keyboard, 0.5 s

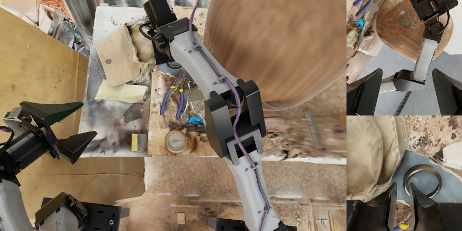R -13 744 433, -11 88 45, 97 1 24, 20. L -183 552 171, 61 33 72, -15 -84 52, 78. Camera 778, 1 95 32, 100 -1 0

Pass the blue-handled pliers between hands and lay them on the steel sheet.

R> d10 r41 s20 i4 e10 l1 L> x1
